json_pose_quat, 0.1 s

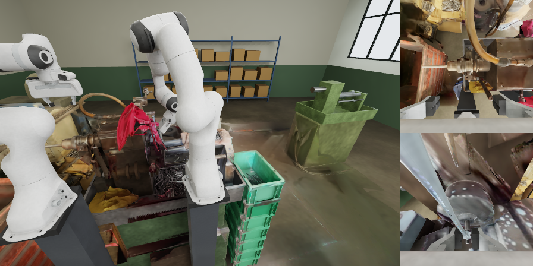R 389 -111 76, -14 70 -70, 98 0 -19, 12. L 326 307 320, -1 0 -100, 0 -100 0, 78. Camera -572 -175 570, 86 -19 -47, -22 -98 0
{"right": {"position": [0.389, -0.111, 0.076], "rotation": [0.332, -0.675, -0.626, -0.204], "gripper": 0.012}, "left": {"position": [0.326, 0.307, 0.320], "rotation": [0.000, 1.000, -0.002, -0.003], "gripper": 0.078}}

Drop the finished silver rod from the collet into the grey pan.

{"right": {"position": [0.389, -0.111, 0.074], "rotation": [0.333, -0.675, -0.626, -0.204], "gripper": 0.000}}
